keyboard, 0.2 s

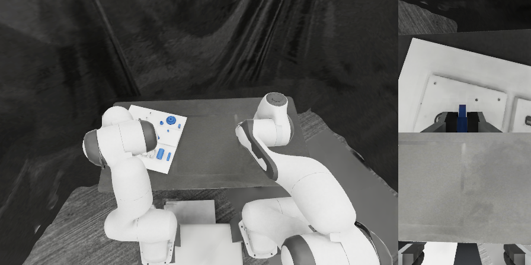R 249 881 449, -1 100 2, 100 1 6, 78. L -454 1140 551, -11 99 1, 2 -1 100, 8. Camera 1197, -1 88 47, 100 1 0

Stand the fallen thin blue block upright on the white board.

L> a2 k1 e2 l7 x8
